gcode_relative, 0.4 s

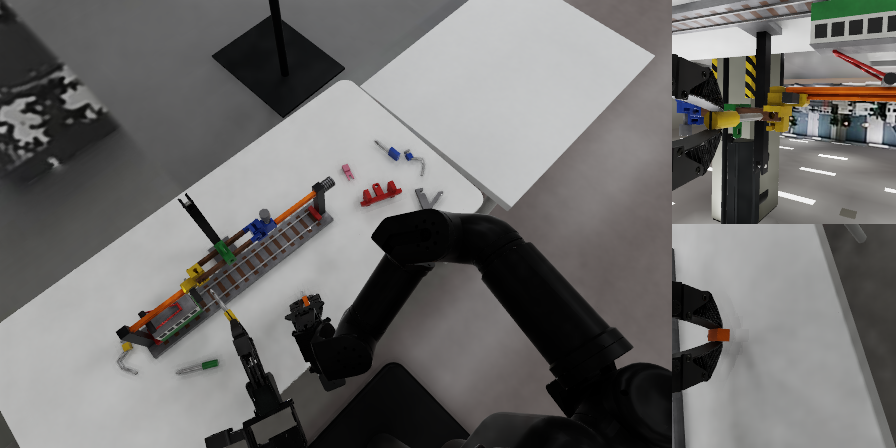R 456 -93 31, 46 -27 -85, 38 92 -8, 11. L 487 61 171, 95 -30 6, -7 0 100, 15. Camera 242 6 1053, 28 -27 -92, -69 -72 0

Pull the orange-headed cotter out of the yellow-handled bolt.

T1 G91 G1 X0.7 Y0.0 Z-7.8 A0.4 B-0.7 C0.5 S0.0
T2 G91 G1 X0.0 Y0.0 Z0.0 A0.0 B0.0 C0.0 S0.0
